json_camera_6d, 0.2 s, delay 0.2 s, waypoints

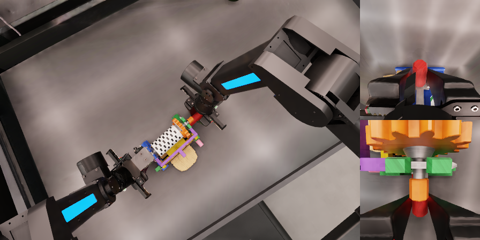R 51 -8 746, -19 37 91, -67 -72 15, 23. L -116 139 719, 38 -17 91, -67 -73 15, 23. Camera 767, -1 -19 -98
{"right": {"position": [0.051, -0.008, 0.746], "rotation": [-0.714, 0.581, -0.391, -0.673, -0.724, 0.153], "gripper": 0.023}, "left": {"position": [-0.116, 0.139, 0.719], "rotation": [-0.638, 0.665, 0.388, -0.669, -0.729, 0.147], "gripper": 0.023}}

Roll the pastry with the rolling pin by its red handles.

{"right": {"position": [0.059, -0.002, 0.747], "rotation": [-0.719, 0.584, -0.377, -0.669, -0.727, 0.151], "gripper": 0.000}, "left": {"position": [-0.108, 0.146, 0.722], "rotation": [-0.646, 0.657, 0.390, -0.660, -0.736, 0.147], "gripper": 0.000}}
